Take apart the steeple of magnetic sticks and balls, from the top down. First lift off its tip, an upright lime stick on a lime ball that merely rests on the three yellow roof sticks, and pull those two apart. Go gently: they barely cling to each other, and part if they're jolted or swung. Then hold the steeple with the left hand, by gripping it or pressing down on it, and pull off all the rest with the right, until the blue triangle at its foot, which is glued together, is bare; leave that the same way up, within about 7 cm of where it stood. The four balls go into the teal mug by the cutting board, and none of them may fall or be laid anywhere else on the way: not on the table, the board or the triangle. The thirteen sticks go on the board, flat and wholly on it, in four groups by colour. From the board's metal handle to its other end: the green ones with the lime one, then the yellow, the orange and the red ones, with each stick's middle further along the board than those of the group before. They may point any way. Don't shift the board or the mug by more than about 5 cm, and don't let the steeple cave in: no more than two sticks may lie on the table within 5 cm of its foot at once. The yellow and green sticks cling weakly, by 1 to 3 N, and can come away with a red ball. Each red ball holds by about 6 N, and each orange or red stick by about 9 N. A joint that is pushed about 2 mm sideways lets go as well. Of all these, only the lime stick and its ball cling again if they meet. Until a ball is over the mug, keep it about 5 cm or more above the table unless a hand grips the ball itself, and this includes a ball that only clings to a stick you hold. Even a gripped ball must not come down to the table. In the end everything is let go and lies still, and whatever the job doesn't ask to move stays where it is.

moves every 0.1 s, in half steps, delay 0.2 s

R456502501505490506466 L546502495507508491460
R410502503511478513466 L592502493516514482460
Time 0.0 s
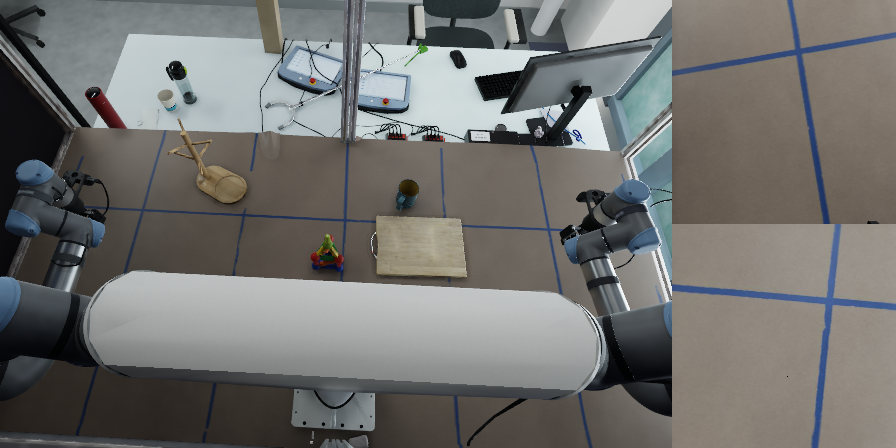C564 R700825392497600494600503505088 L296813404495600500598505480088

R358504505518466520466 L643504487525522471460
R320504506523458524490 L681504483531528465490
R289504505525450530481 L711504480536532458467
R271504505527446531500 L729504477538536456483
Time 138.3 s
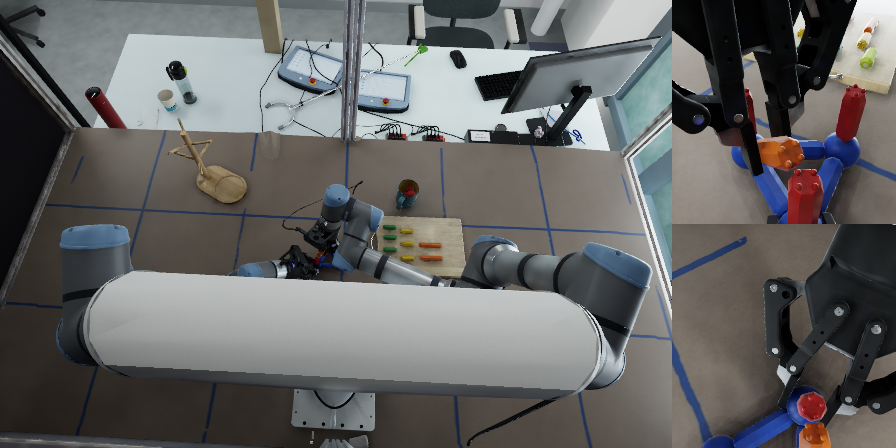C564 R488856396485597479417499556018 L484866390568564536546500411034

R494500503500520500483 L496506498
R488500505500540500483 L496506498
R483500506500560500490 L498506496
R478498504500572500490 L498506496
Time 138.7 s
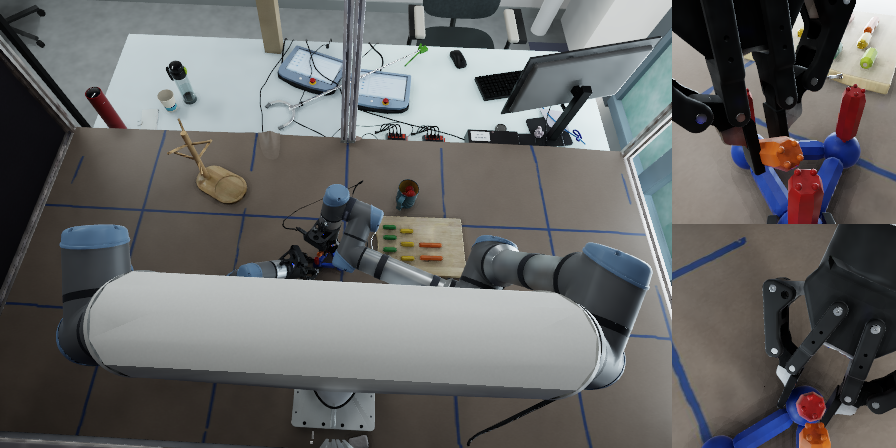C564 R488856397485596479418500557017 L484866390568564536546500411034

R470492505500568500490 L498506496
R463484508500558500490 L498506496
R459458510502544498490 L498506496
R455436511502530496490 L498506496
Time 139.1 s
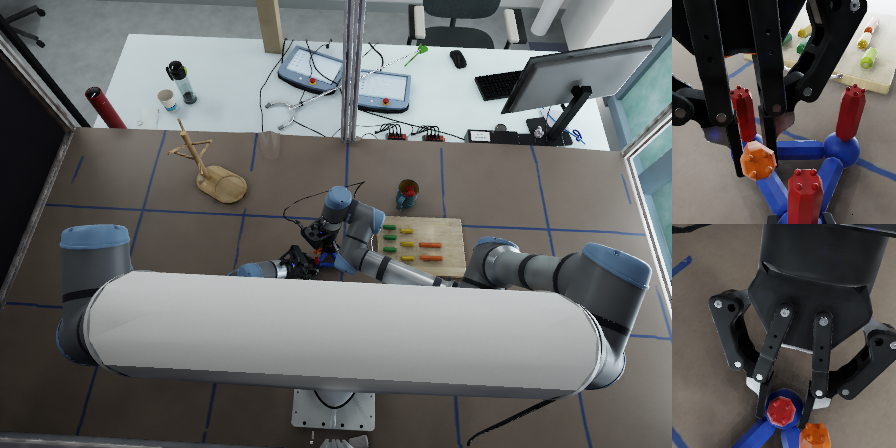C564 R486856398480597484436500577017 L484866390568564536546500411034

R477400512505526485490 L498506496
R497370510506524477490 L498506496
R548374517509526469490 L498506496
R595386524510528463490 L498506496
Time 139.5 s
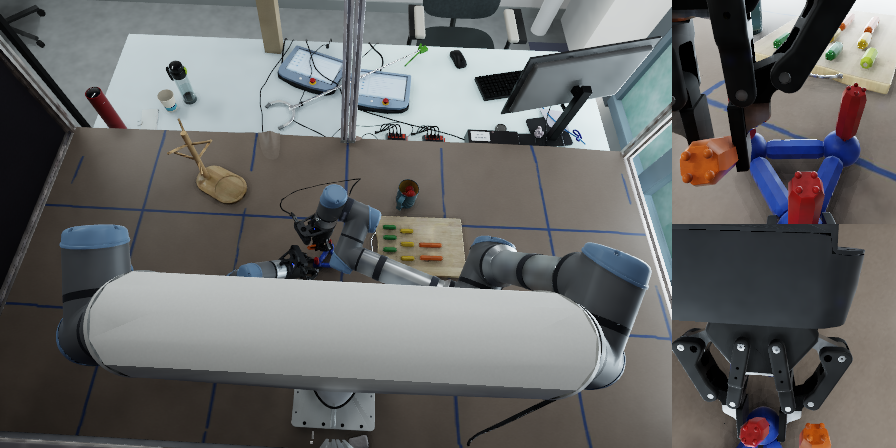C564 R481849399480597488449501586017 L484866390568564536546500411034

R648430529510530461490 L498506496
R687470535510530459490 L498506496
R717508538510530459490 L498506496
R732528543510530459490 L498506496
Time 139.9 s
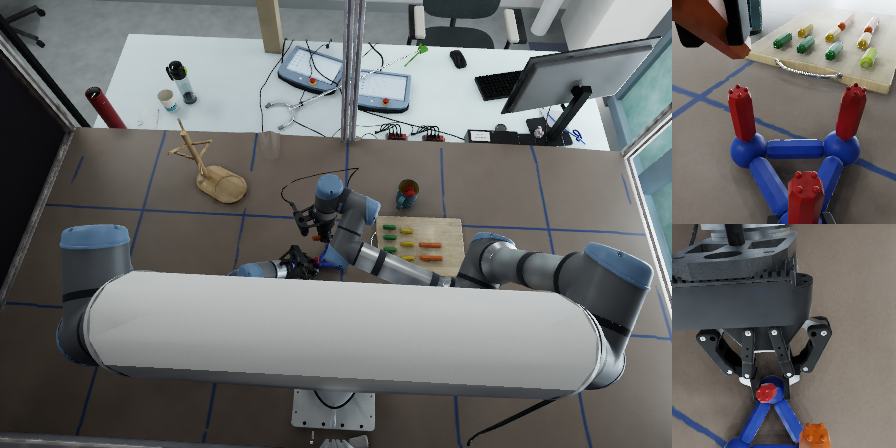C564 R490835402493599493459504591017 L484866390568564536546500411034

R740540544510530461490 L498506496
R744546543510530461490 L498506496
R744548543510530461490 L498506496
R744548543512530461490 L498506496
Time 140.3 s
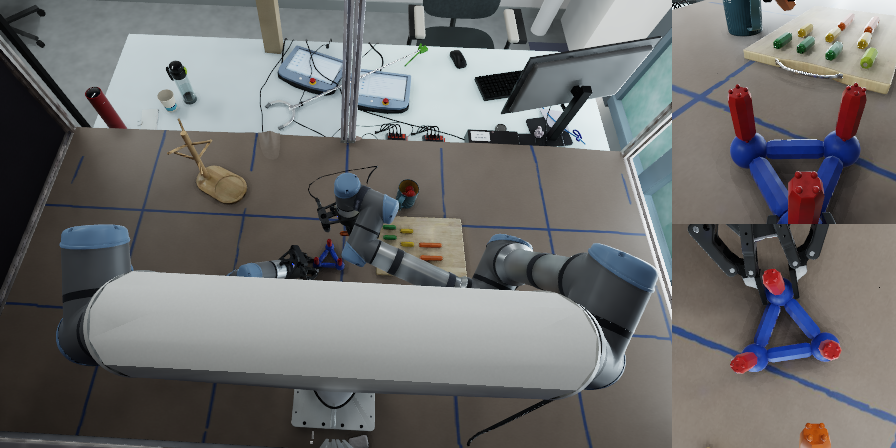C564 R517838407509600497472506596017 L484866390568564536546500411034

R744548543512530461490 L498506496
R746548543512530459490 L498506496
R743548541510528461490 L498506496
R742548542510528461490 L498506496
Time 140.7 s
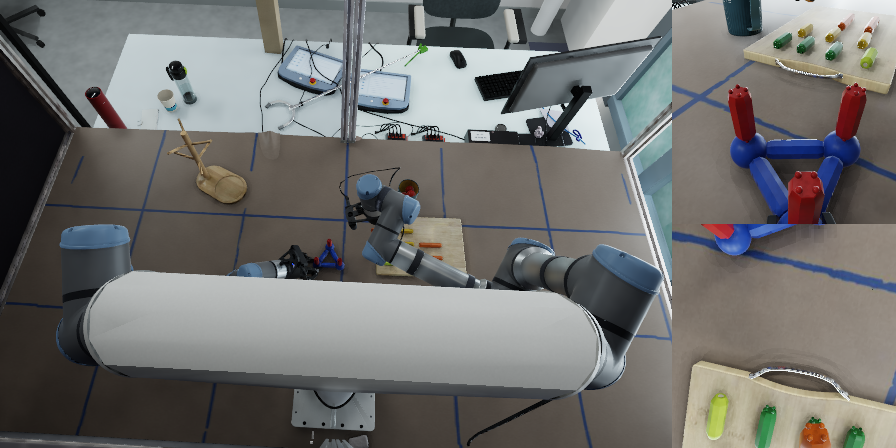C564 R546844413525597499484505599017 L484866390568564536546500411034

R717550536508526465490 L498506496
R694556532509524467490 L498506496
R649562523506518475490 L498506496
R610568517504514481490 L498506496
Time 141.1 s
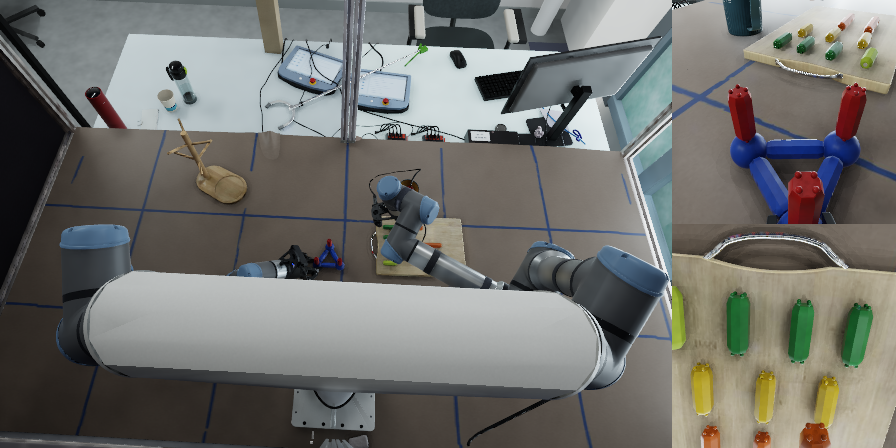C564 R573849418540592499496502600017 L484866390568564536546500411034

R569564511503508490490 L498506496
R543562506501504494490 L498506496
R524548502 L498506496
R512538499 L498506496
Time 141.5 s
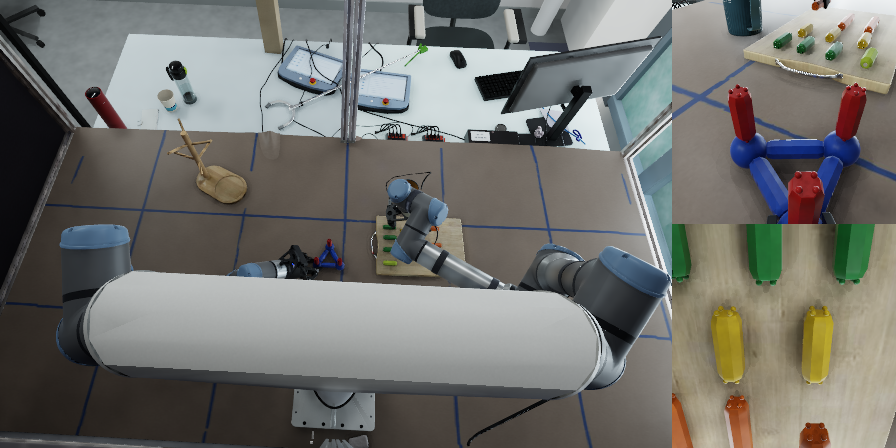C564 R588857421547588498503500600017 L484866390568564536546500411034

R506526495 L498506496
R504518496 L498506496
R502510496 L498506496
R502508496 L498506496
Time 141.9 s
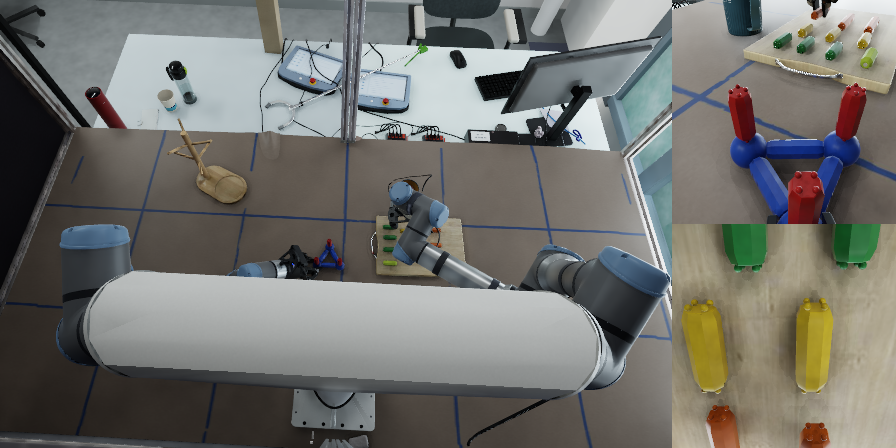C564 R590861421548588498503500600017 L484866390568564536546500411034

R502506496 L498506496
R502504496 L498506496
R502504496 L498506496
R502502496 L498506496
L498506496
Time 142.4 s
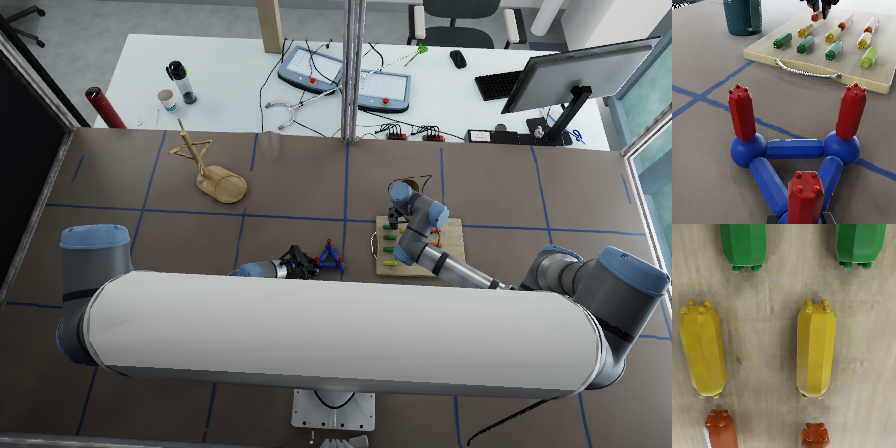C564 R590862421548588498503500600017 L484866390568564536546500411034

L498506496
L498506496
L498506496
L498506496
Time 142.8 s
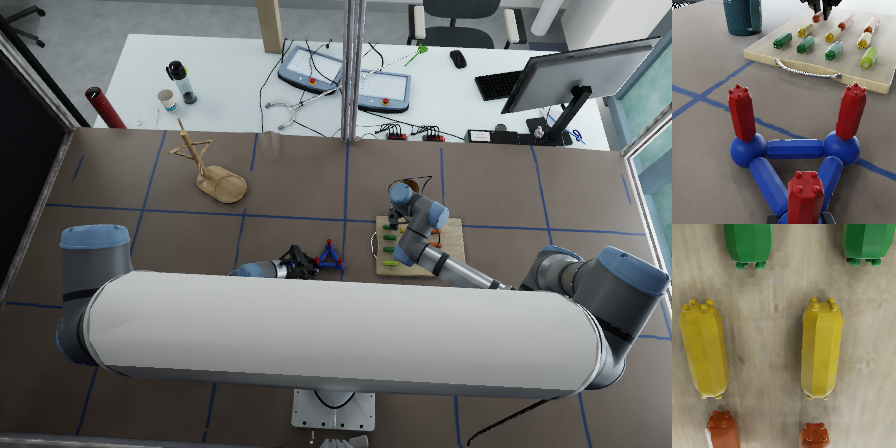C564 R590862421548588498503500600017 L484866390568564536546500411034

L498506496
L498506496
R498500502500500500519 L498506496
R498500502500500500519 L498508496
R480474498501500508519 L498508498
R461448494502500518519 L498508498
R416444486502502540511 L498508498
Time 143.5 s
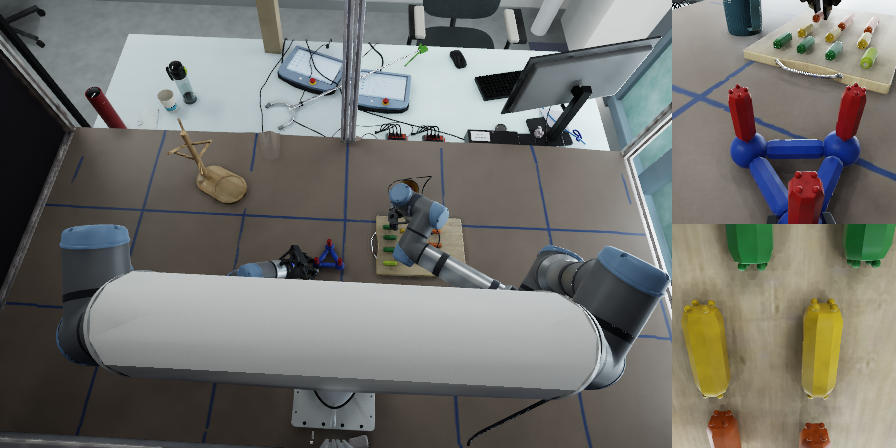C564 R590862421548588498503500600024 L484866390568564536546500411034

R379446480502502558500 L498508496
R336462473504502580500 L496508496
R303472466504500594500 L496508496
R283478462505500604500 L496508496
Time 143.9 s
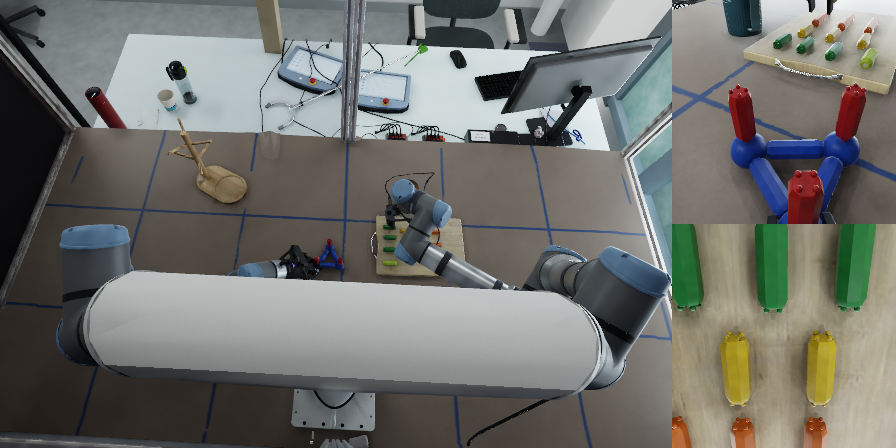C564 R581857419536593499504500600035 L485866390569563536546500411034

R273480459505500610500 L496508496
R266480456503500612500 L496508496
R266482454504500614500 L496508496
R266482450502498614500 L496508496
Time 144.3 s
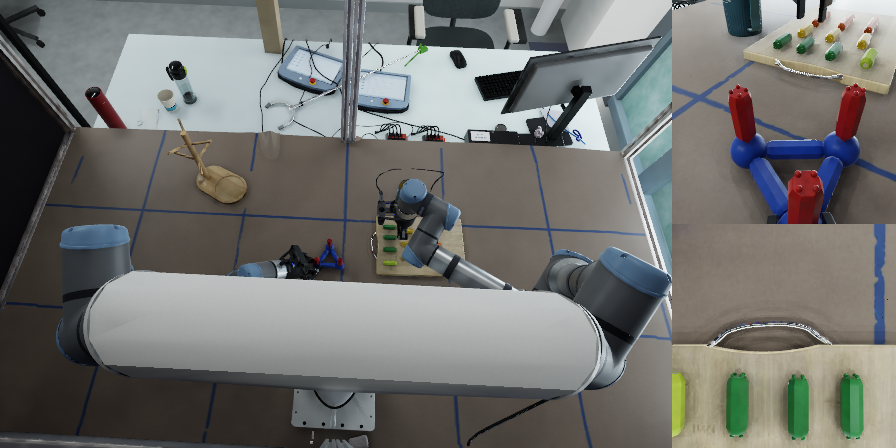C564 R556855416495600502505499600035 L485866390569563536546500411034

R269482447502498614500 L496508496
R282484450503498608500 L498508496
R290484451503498604500 L496508496
R315496459501500586500 L496508496
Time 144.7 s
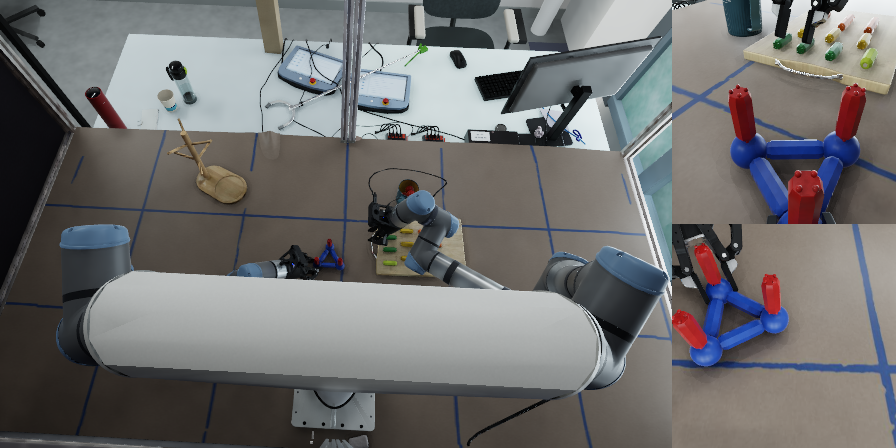C564 R528853412451587504505499600035 L485866390569563536546500411034

R340504466501500568500 L496508496
R373514475499500546500 L496508496
R402522484499500528500 L496508496
R427526491499500514500 L496508496
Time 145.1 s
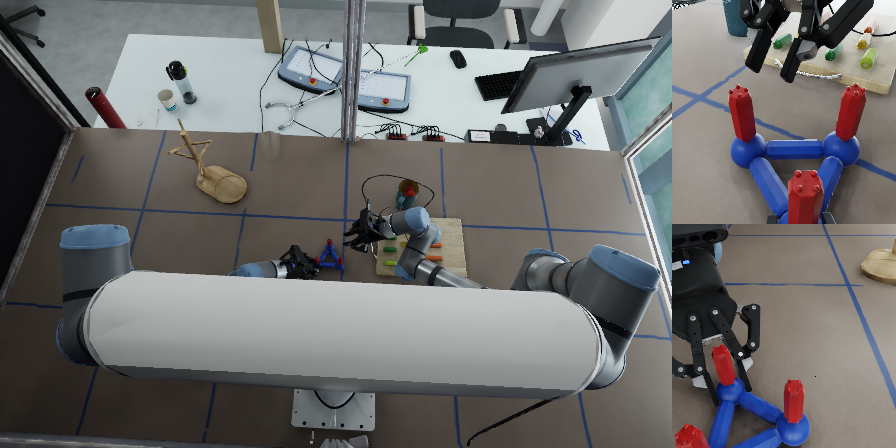C564 R505852407424564505505499600035 L484866390569563536546500411034

R443526496501500508500 L498508496
R460522498 L496508496
R472518499 L496508496
R482512498 L496508496
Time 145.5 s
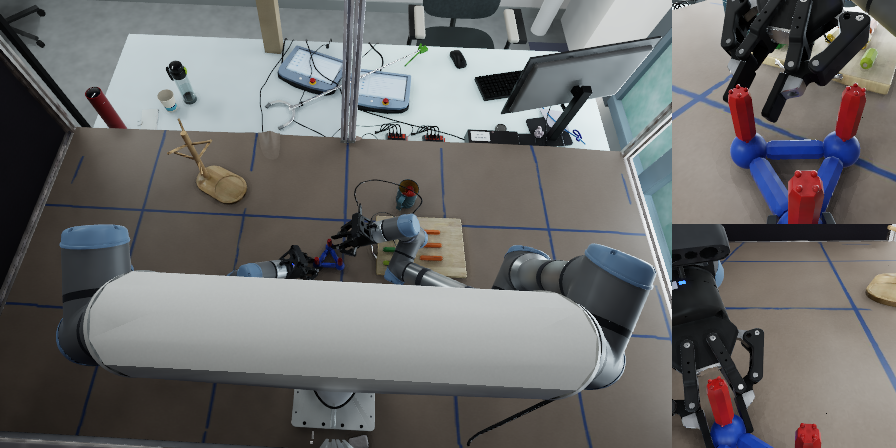C564 R495855406418557505505500600035 L484866390568563536546500411034

R490508497 L496508496
R494504499 L496508496
R498504498 L498508496
L496508496
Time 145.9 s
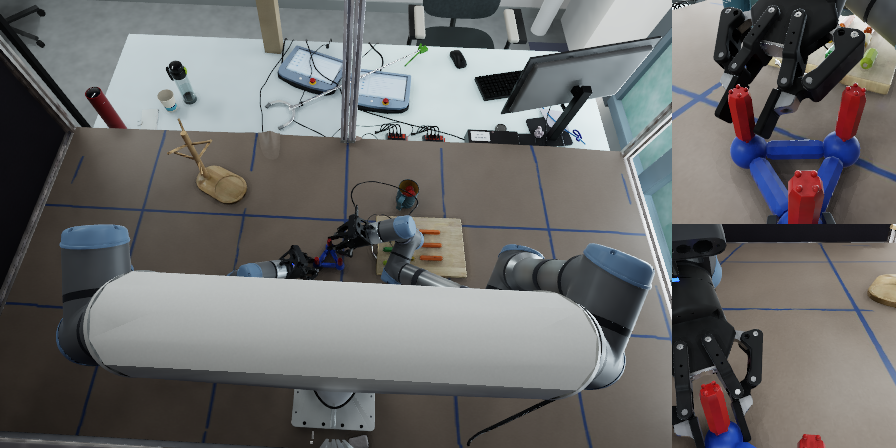C564 R493857406418557505505499600035 L484866390568563536546500411034

L496508496
L496508496
L496508496
L498508496
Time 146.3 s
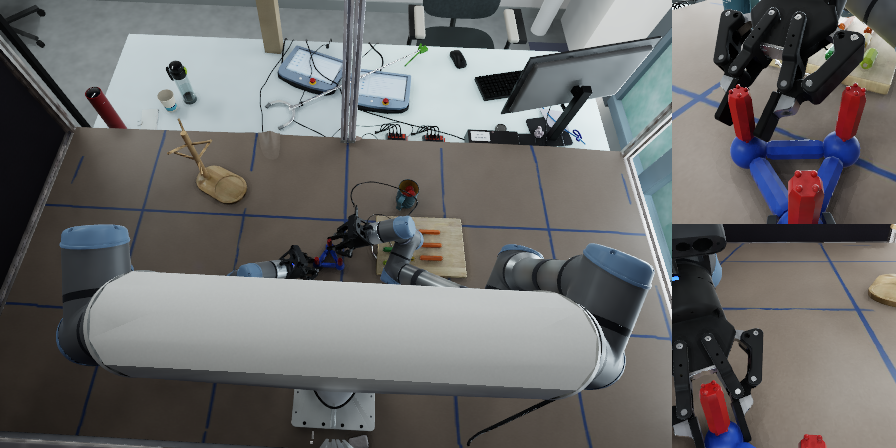C564 R493857406418557505505499600035 L485866390568563536546500411034

L498508496
L496508496
L496508496
L496508496
R500498500500500500464 L496508496
R500498500500500500464 L496508496
R500498500500500500464 L496508496
L496508496
R500500500500500500480 L498508496
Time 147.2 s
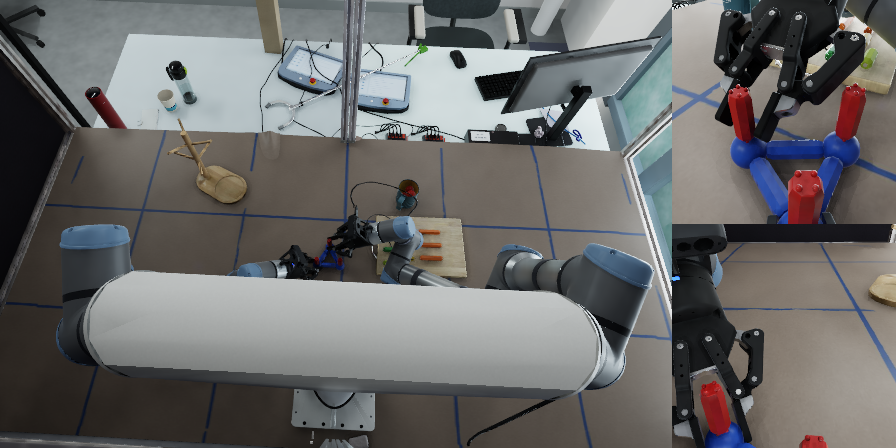C564 R492857406418557505505499600028 L484866390568563536546500411034

R500500500500500500483 L498508496
R511496513500500498483 L496508496
R521492524500500498483 L496508496
R541480526499500488490 L496508496
R559466526500500478490 L496508496
